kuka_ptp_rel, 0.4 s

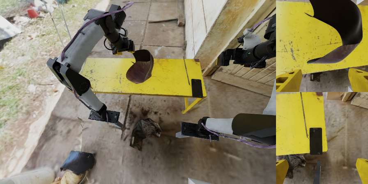R joints -12 78 96 -83 -5 -11, 279 -352 298, 44 0 -90, 2 -100 0, 94. L joints -20 96 107 -80 4 -26, 337 176 267, 31 -18 -93, 6 -98 21, 64. Camera -116 -9 707, 42 15 -90, 17 -98 -8

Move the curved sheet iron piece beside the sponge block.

L: PTP_REL {A1 -3.96, A2 9.15, A3 6.64, A4 1.86, A5 2.30, A6 -6.11}
L: GRIP(52.2)
